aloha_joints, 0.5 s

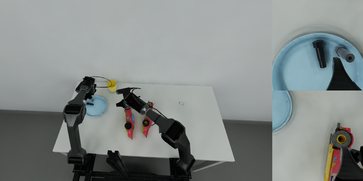R joints 52 114 -103 -14 62 36, 338 49 192, 42 15 -90, 30 -95 -2, 19. L joints 0 125 -100 14 66 -77, 456 350 78, 9 23 -97, 95 -33 1, 35. Camera -134 -39 1023, 57 3 -82, 5 -100 -1
[0.000, 2.174, -1.749, 0.246, 1.145, -1.341, 0.35, 0.907, 1.995, -1.797, -0.250, 1.079, 0.636, 0.19]

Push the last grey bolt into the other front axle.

[0.008, 2.199, -1.732, 0.246, 1.104, -1.346, 0.36, 0.891, 2.019, -1.806, -0.239, 1.056, 0.623, 0.06]
